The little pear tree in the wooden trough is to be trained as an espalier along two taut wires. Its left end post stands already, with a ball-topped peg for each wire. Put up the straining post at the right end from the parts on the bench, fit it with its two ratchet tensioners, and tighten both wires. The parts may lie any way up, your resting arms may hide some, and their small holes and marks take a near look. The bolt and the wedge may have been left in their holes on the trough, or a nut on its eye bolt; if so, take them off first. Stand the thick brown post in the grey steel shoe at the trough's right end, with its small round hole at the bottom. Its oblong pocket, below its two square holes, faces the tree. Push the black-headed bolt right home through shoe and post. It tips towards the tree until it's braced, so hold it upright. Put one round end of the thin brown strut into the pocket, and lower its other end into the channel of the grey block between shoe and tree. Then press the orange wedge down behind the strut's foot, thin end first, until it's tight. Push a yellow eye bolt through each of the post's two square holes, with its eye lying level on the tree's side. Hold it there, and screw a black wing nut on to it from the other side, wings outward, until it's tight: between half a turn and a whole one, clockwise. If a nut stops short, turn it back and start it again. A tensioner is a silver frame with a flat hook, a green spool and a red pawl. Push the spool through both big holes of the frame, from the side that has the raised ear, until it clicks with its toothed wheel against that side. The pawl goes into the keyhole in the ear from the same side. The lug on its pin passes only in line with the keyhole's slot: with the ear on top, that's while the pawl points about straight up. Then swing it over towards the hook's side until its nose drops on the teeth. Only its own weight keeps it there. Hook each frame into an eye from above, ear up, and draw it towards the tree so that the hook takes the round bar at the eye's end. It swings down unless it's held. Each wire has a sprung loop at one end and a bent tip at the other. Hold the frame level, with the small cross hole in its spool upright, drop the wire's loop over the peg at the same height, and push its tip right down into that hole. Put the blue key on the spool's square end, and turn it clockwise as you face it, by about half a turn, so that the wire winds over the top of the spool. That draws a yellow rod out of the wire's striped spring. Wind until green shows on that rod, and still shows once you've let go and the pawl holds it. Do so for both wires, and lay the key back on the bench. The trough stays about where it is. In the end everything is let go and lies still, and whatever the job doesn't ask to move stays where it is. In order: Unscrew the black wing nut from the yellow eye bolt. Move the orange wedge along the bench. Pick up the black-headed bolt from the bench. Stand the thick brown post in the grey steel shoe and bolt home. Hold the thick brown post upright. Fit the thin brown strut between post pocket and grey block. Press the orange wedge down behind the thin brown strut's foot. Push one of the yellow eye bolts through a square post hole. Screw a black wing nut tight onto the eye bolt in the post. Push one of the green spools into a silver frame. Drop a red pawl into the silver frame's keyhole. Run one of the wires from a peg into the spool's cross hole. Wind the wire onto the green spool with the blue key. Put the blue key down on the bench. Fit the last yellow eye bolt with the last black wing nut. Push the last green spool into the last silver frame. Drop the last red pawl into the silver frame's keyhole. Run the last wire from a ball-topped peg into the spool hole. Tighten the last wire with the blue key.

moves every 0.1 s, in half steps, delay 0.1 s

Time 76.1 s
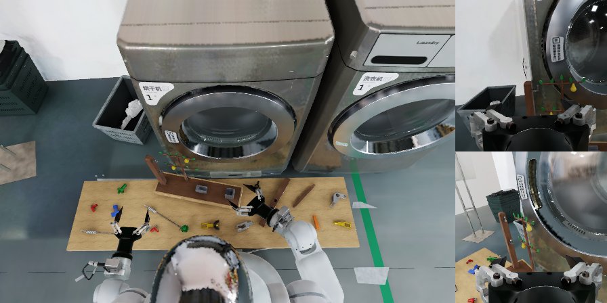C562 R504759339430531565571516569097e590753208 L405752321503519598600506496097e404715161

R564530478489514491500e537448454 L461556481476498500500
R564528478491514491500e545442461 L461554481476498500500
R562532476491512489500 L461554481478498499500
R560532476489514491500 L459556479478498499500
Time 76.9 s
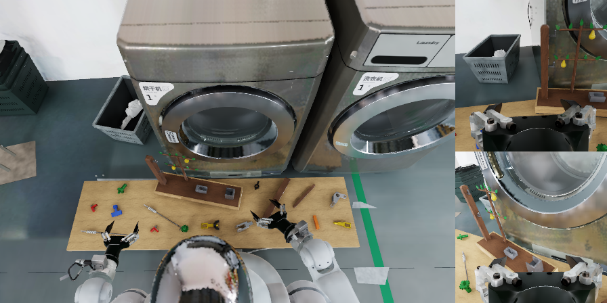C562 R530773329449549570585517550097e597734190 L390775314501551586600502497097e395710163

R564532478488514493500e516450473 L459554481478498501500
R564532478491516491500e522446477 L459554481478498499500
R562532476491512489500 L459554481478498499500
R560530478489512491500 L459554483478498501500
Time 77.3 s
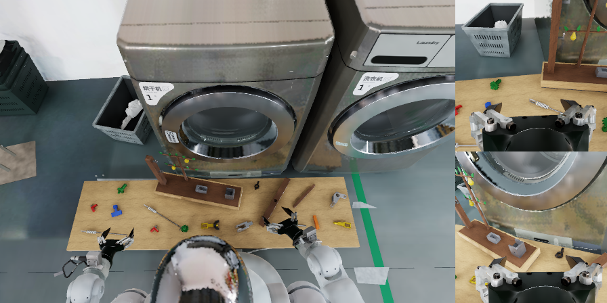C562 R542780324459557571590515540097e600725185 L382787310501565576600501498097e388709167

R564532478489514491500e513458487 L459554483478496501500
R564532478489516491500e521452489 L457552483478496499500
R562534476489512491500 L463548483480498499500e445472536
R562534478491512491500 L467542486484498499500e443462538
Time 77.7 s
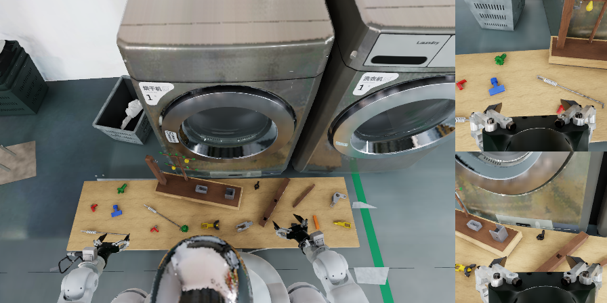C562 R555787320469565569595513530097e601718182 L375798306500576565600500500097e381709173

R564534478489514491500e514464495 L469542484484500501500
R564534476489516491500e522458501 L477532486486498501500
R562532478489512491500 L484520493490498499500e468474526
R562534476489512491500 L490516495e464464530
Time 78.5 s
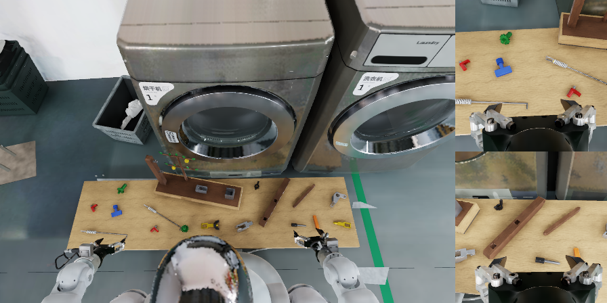C562 R579800310489578562599505510097e606707182 L369805304500582557600500501097e370700181

R529516488494508496500e525470518
R529518488494508496500e532462524
R529516490494504496500
R523512492496504498500 Le483474519
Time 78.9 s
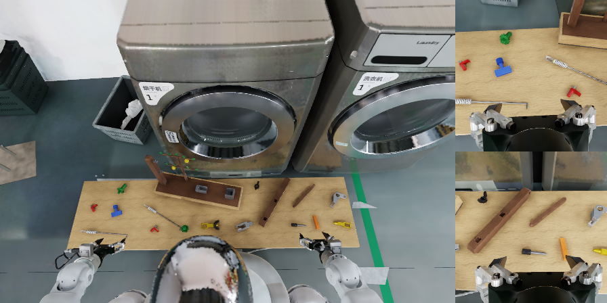C562 R585804308496580559600502504097e609702184 L369805304500582557600500501097e368697183

R520510493496504498500e521476519 Le481470521
R516508495e526468526
R512506497498500496500
R514506497498502496500
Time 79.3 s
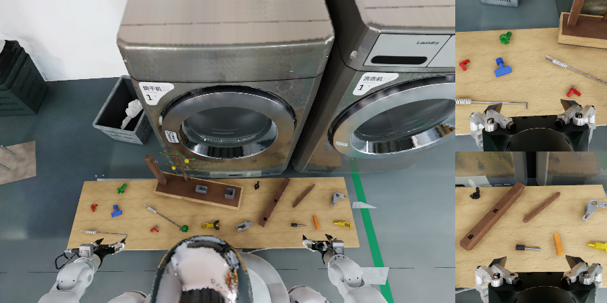C562 R589806306498582558600501501097e612698187 L369805303500582557600500501097e366694185

R512506495496502498500 Le487482517
R512508495e519478521 Le485480517
R510504501e520474523
R504502500
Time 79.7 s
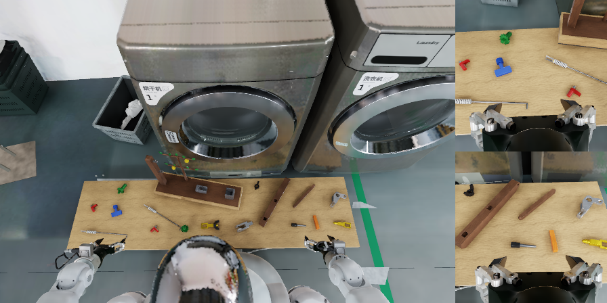C562 R591807305500583556600500500097e614696189 L369805303500582557600500501097e364692187

hold
hold
hold
hold
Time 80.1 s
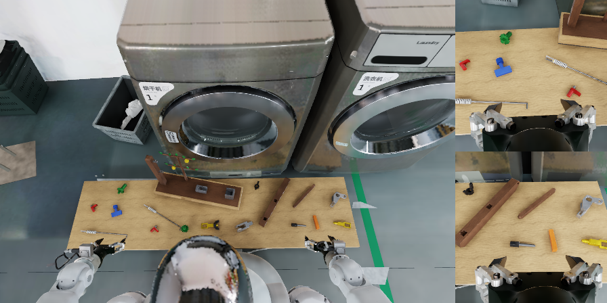C562 R591807305500583556600500500097e615695190 L369805303500582557600500501097e364692187

hold
hold
R475496508501506508500 L530502498
R449492515505512516500 L560504498
R435490518505512518500 L580504497504502498500
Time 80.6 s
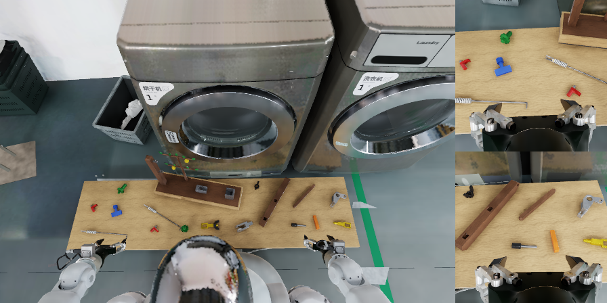C562 R589807307499582557600503497097e615697190 L372806303498582557600501501097e364692187

R433492514503510518500 L580504499
R429490517503506518500 L580506495504500498500
R431492515503506518500e509520519 L580502497
R431490517501502516500e514518527 L580504495502502498500
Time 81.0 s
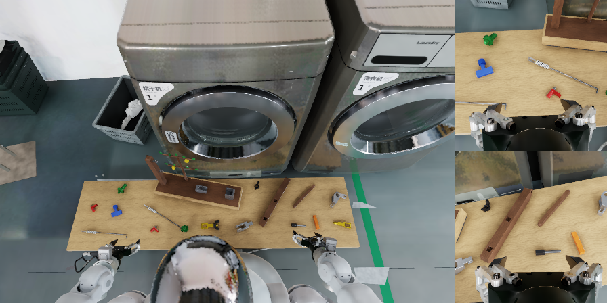C562 R576804310493580559598516490097e615703191 L387807302498581559600501502097e364695188

R427492515497498514500 L580504497504502498500
R429490517499496514500 L580504497504502498500
R429490515497494512500 L580504495504502498500
R431492517495492508500 L580502497e508544503
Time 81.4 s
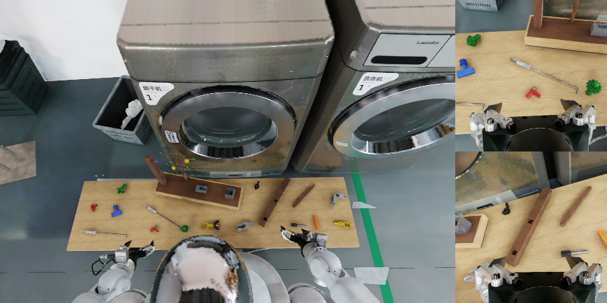C562 R561802314484580558596527490097e618708199 L403808302498579562600501501097e363701191

R427490517498488506500 L578504495504502496500e514552497
R427490515496486502500 L570504497
R425492513494486498500 L562506496
R427490513496484498500e519528581 L556502498502500498500
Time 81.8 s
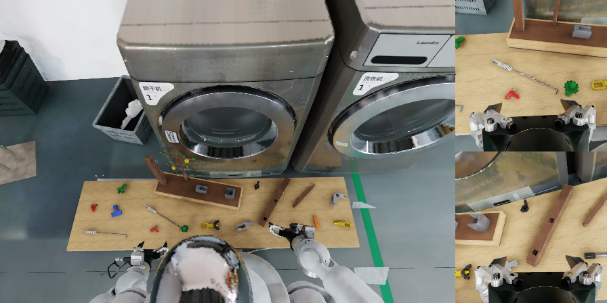C562 R547800319479581555596527496097e621715212 L417809301499577563600501501097e365709191

R425494509494482494500e508540583 L544500499
R429494511495482488500 L532502498
R427494509497484492500 L522500499502500500500
R425492509497486490500e465582570 L514500499
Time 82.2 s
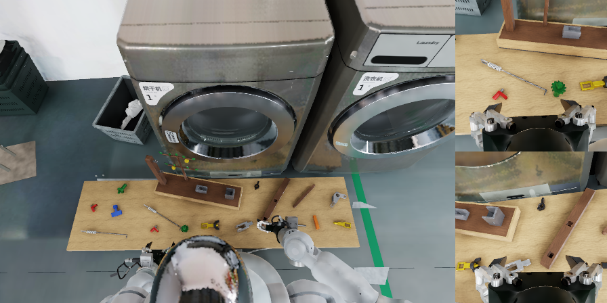C562 R534798322480584550598520506097e619727227 L423809301499577564600501501097e368715191

R431492511497486486500e462574584 L508500501
R435494506497484488500
R454500501498490494500
R464498506498494494500e482520553
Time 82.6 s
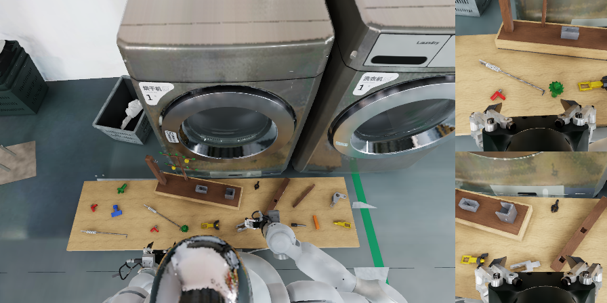C562 R524797324484586548598511514097e612740240 L424809301499576565600500501097e368716190

R470498506499494492500e486512565
R472498504501492492500
R474502498498494494500
R478500503498496494500e491502547
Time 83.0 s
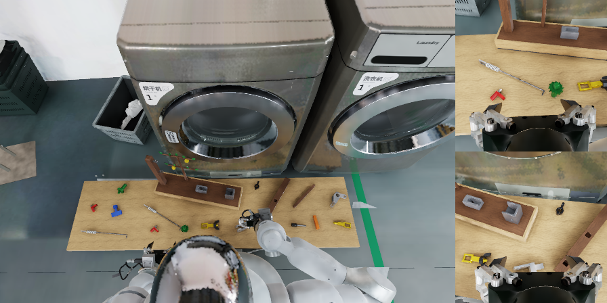C562 R520796326487587547598505517097e609743248 L424809301499576565600500501097e369716190

R482498503e502486552
R488502501500494494500
R488502499501494492500
R482500501500496494500e491494543
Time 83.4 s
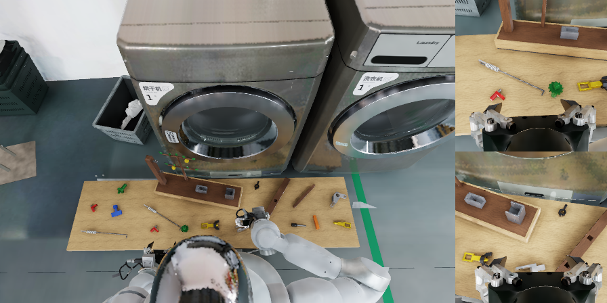C562 R518796326490588547598501519097e608743256 L424809301499576565600500501097e369716190

R484500501e500488536
hold
hold
hold
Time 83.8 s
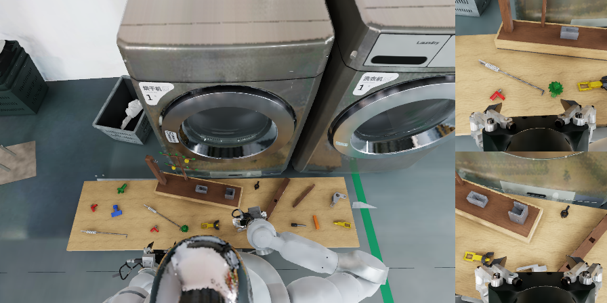C562 R516796327491588546598499521097e607742260 L424809301499576565600500501097e368716191

hold
R484504503497498514488 L515510509500516500491
R468508506496494528488 L531520518500532500491
R471508510496494532480e547444489 L531526520500538502485
R473510510496494530487e544440497 L531528520498538502489
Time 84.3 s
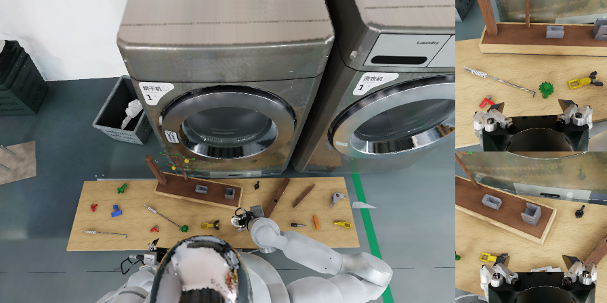C562 R509797327476587544596514524085e610739258 L429811303510576564599500486088e365716196

R477512508496494528481 L531528520498536502484
R474514506496494530487 L531526522500536502489
R473512508496494530481 L531528520500538502484
R473512510496496530487e514476495 L529528522498538502489
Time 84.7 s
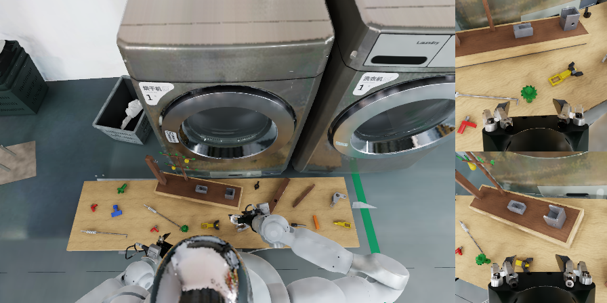C562 R500798328451578538587540529060e617730256 L439817308529576558589500455068e360717208

R471512512496496530486e510482501 L529528522498536502484
R472516506494492530492 L528526524500536502489
R470516506494494530493 L529528522500536502484
R469516508496496530500 L528528524500536502489
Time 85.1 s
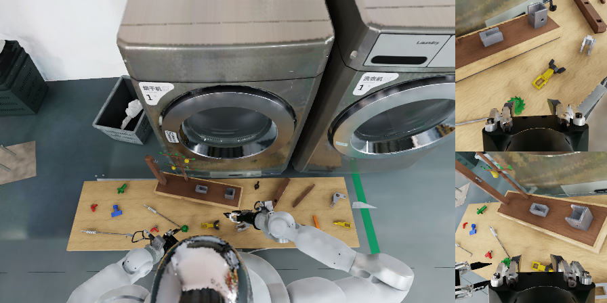C562 R494799329434567534575558531047e618728256 L445821312542577548576500435052e359721217

R468512506496494528500 L531528522498536502486
R474514506496494524500 L531528522498534502491
R482510505497496518500 L528528524498534502490
R488510501497498512500 L530528524498536502494
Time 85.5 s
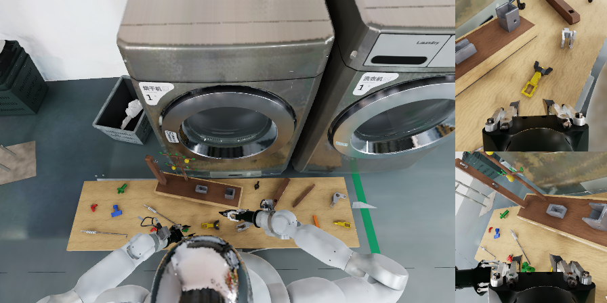C562 R487801331420553529560573532045e616731256 L454826316554578532552500415035e362730229

R492504501e499498512 L530528526500536502500
R496502500e501492512 L530528524500536500500
L513518515498520500500
L509516515498516502500
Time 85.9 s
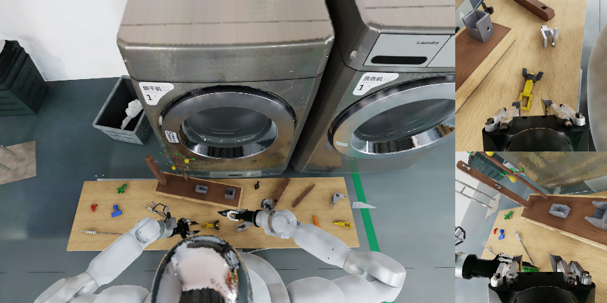C562 R486802331419551529559574532045e616732257 L460830321560578520531500405032e366737240

L519520509498522502500
L521516515500520500500
L505512508500512500500
L504510506500510500500
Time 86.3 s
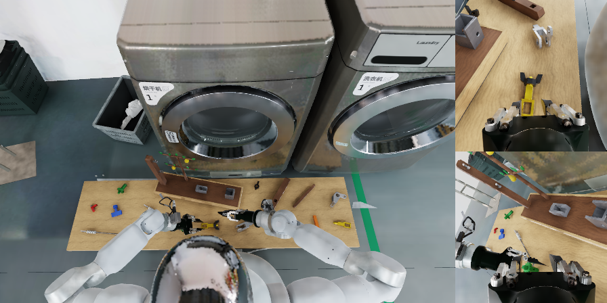C562 R486801331419551529558575532045e616732257 L464833322562578511518500402032e369740246

L508510505498512500500
L512510507498510500500
L507510509500510502500
Re503492508 L506508504500508502500
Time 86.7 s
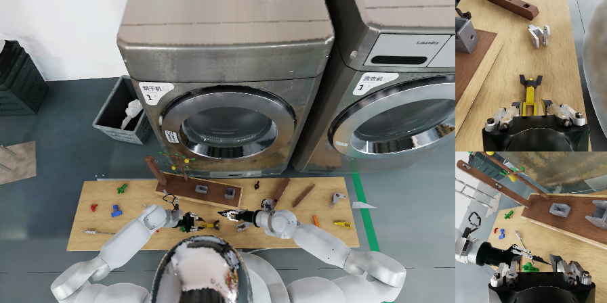C562 R486801331419551529558575532045e616731257 L466834323562578506510499401032e371742251

Re503490508 L506506504500508500500
R500502496 L506508502498510500500
L502506504
L498504504
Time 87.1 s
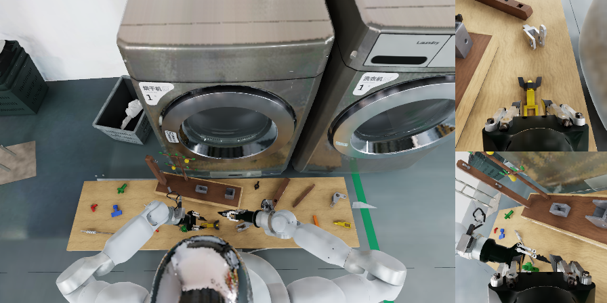C562 R486801331419551528558575532045e616731258 L467835324562578502504499400032e373743254

L496504498
hold
hold
hold
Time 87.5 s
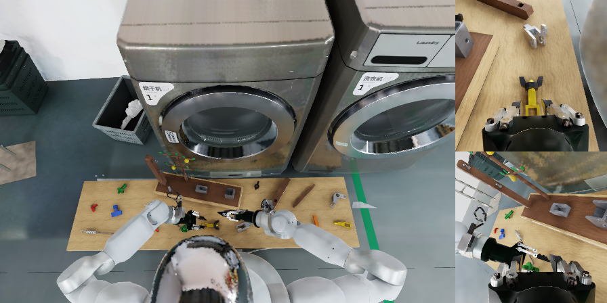C562 R486801331419551529558575532045e616730258 L467836325562578502504499400032e374744255

L506512498
L512520499502500500500
L516524499
L512522499
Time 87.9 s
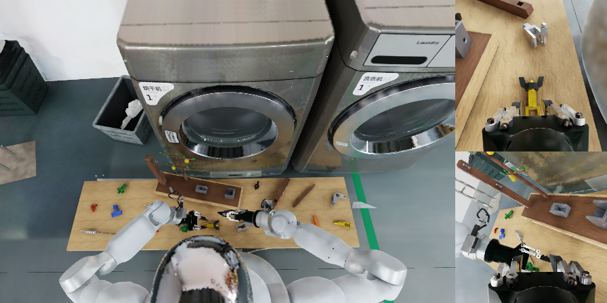C562 R486801331419551529558575532045e616730258 L469838325562578502504500400032e375745255

L510516501
L508512501
L508512501
L508512501
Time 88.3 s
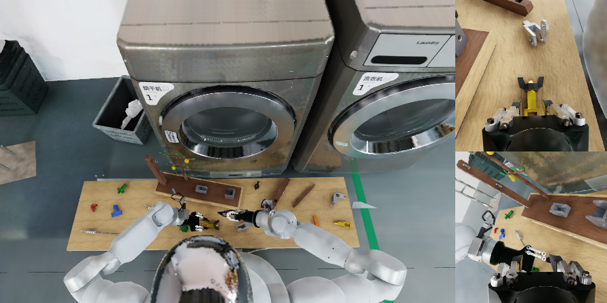C562 R486801331419551529558575532045e616730258 L471841324562578502504500400032e377747255

L506510502
L506508502
L506508502
L504506502502500500468
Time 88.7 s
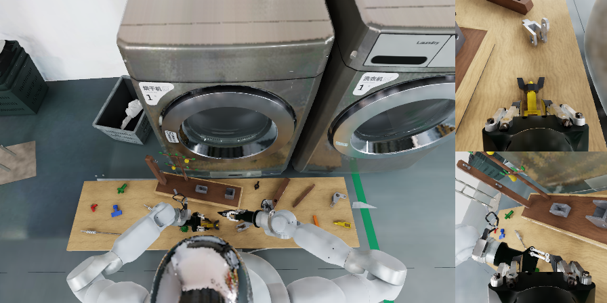C562 R486801331419551529558575532045e616730258 L472843324562578502504500400032e378748256

L500502502502500500468
L500500500500500500480
L500500500500500500487
L500500500500500500487
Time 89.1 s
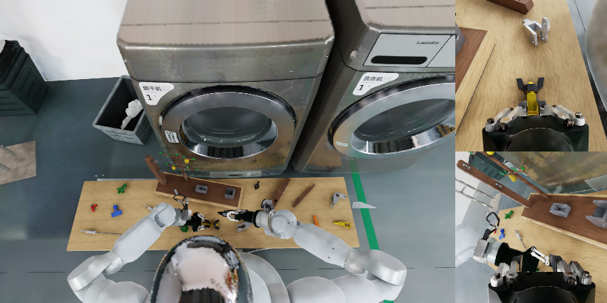C562 R486801331419551529558575532045e616730258 L473844325562578503504500400014e378748256

L500500500500500500487
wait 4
L500478502502500498490
L502454504504502496490
L505440510511504489490
L509438515515506483490
L507440517519508479490
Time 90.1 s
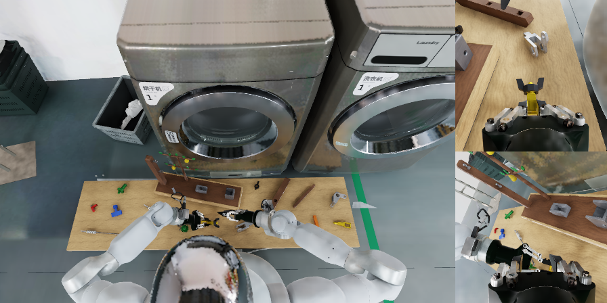C562 R486801331419551529558575532045e616730258 L473835326566575505501505400014e376746254

L508438523522508475490
L507440522522508475490
L505442522524508476490
L502442524524508476490
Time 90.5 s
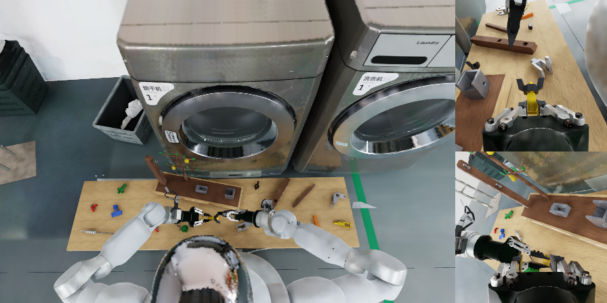C562 R486801331419551529558575532045e616730258 L476823329579560511497522402014e372743251

L503444522522508475490
L503450522519506479490
L501458520517506483490
L501468514513504487490
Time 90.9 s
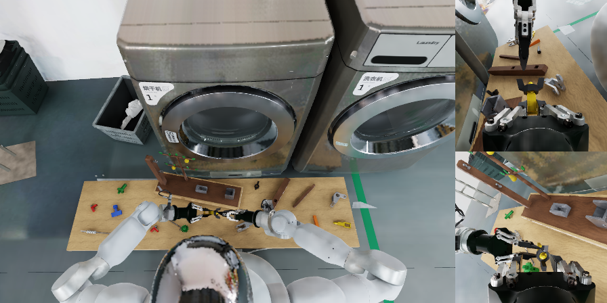C562 R486801331419551529558575532045e616730258 L476811333589543513495539408014e372743250

L501478514509502491490
L501488508504500494490
L500494506
L500496504
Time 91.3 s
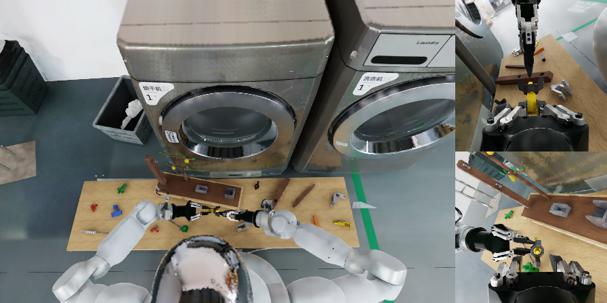C562 R486801331419551529558575532045e616731259 L477808334591539514496542409014e372743250

L500496504
L500496504
L500496504
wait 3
R492508505
R483516509498500504500
R477520510
R479518509500498504500
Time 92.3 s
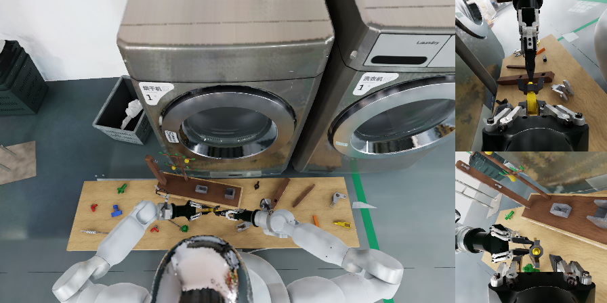C562 R484803332418550528557576532045e615732259 L476808335591538514496542410014e372743250

R482512505
R486510503
R486508503
R486508505
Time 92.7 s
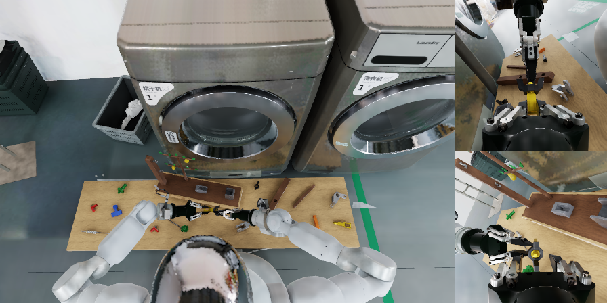C562 R481805333417549528556577532045e612736261 L476808335591538514496542410014e372743250

R488508503
R490506503
R490508503
R494504502500500500460
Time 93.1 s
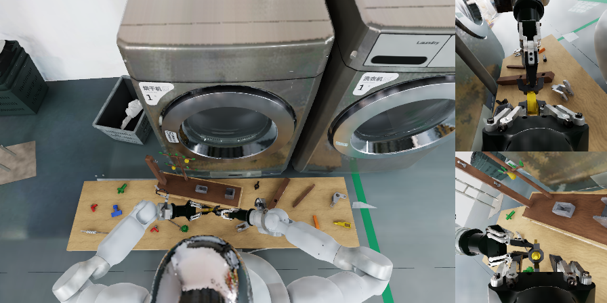C562 R479807334417549528556576532045e610737262 L476808335591538514496542410014e372743250

R496502500498500500460e499496508
R500502500500500500467
R500502500500500500476
R500502500500500500476
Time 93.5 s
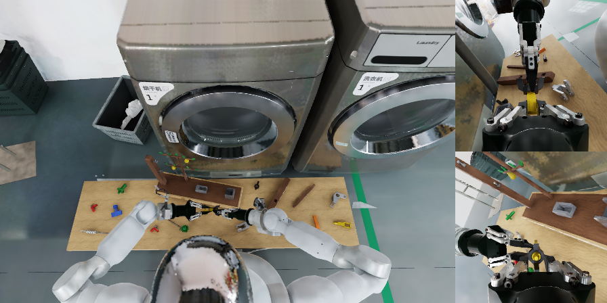C562 R478807334417549528556577532024e610737263 L476808335591538514496543410014e372743250

R500502500500500500476
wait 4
R500500500529484490490
R500500500555466482490
R500500498561462480490
R500500498563464480490 L500500498
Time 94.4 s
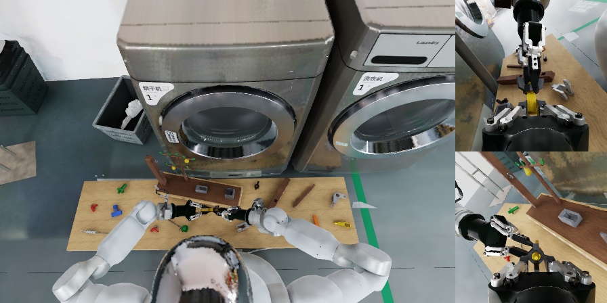C562 R478807334417549528555559560024e610736265 L476808335591539514496542410014e372743250

R500500498564464478490
R500498496564462478490 L500500498
R498498496563462480490
R498500496563462480490e502494506 L498500500
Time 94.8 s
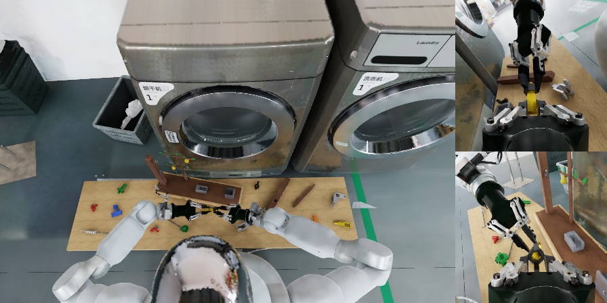C562 R479807335417548529536506593024e611732269 L476808335591539514496543410014e372743250

R498500496564462478490e502496504
R498498498561462480490 L498500502
R498498496561462480490
R498498496563464480490 L498500502
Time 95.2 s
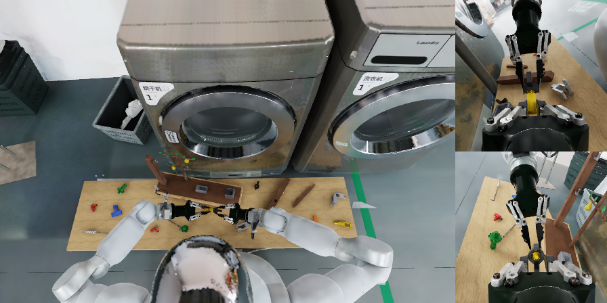C562 R479807335417548528509462592025e612731270 L476808335591539514496542410014e372743250

R498500496563464480490
R498500494564462478490 L498502502
R498500494562462478490
R498500494561462480490
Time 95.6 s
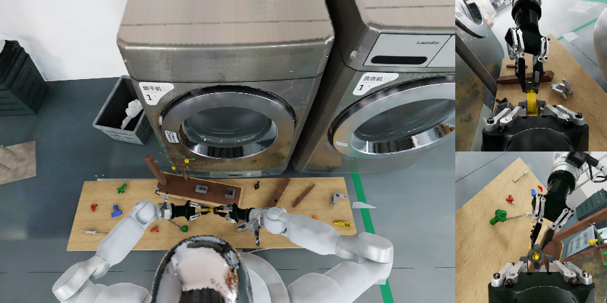C562 R479807335417547528474421555025e612728273 L476809335591539514496542410014e372743250

R498500494563462480490 L498500504
R498502494562462478490e500498502
R498502494562462478490e500498502 L498500504
R498500496561464480490 L498500504e506508494
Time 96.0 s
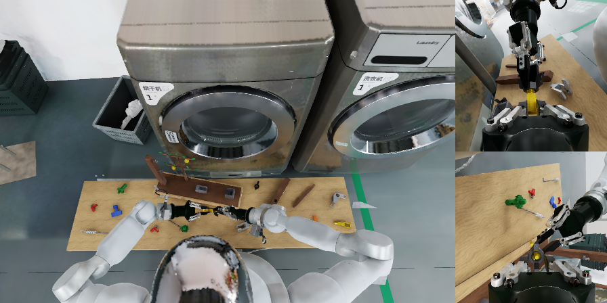C562 R479807335416547528453412508025e612727275 L476809334591539514496542409014e372743250

R500500496563464480490 L498500504e506508494
R501502492564462478490 L498500502
R501504492562462478490 L498502500
R501504492562462478490 L496502502
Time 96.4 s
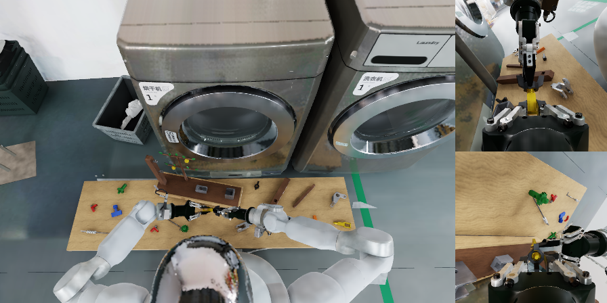C562 R479806336416547528446431453025e612725277 L475809335591538514496542410014e373744250

R501504492562462478490 L496502502
R500506494562464478490 L496500502
R500506494562464478490 L496500502
R500506494562462478490 L496502502
